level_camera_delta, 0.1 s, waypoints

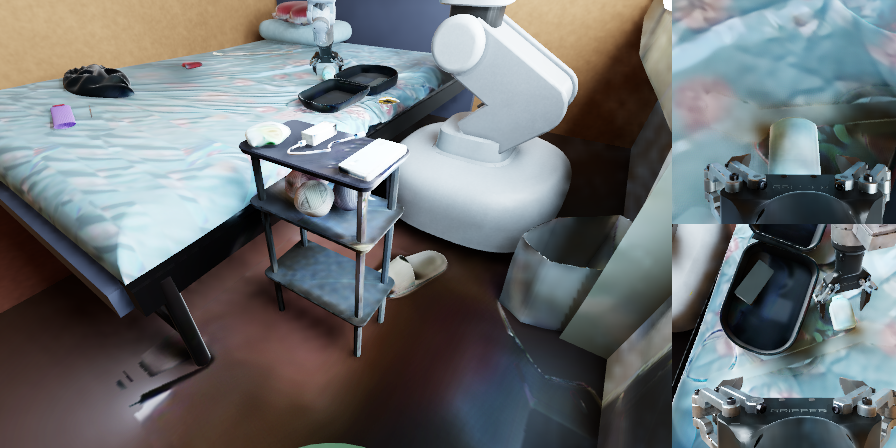R 126 116 1601, -5 98 -17, -95 0 30, 103. L -40 382 1526, 5 81 58, 100 0 -8, 93. Camera 407, -1 61 79, 100 2 0

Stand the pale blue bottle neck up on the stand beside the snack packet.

R500500500500499501501 L501499501501499500499
